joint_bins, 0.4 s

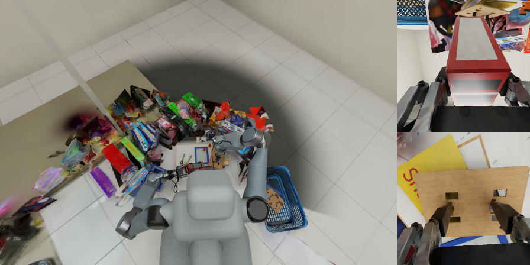R joints -148 -78 59 80 -88 31 11, 459 -137 157, 0 0 -100, -94 34 0, 62. L joints 72 -52 -10 -83 151 24 -58, 348 72 267, 28 -96 -10, 96 28 -1, 50. Camera -85 35 1647, 47 -1 -88, -3 -100 -1

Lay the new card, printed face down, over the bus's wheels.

171 133 127 153 140 137 142 52 128 128 128 128 128 128 128 22
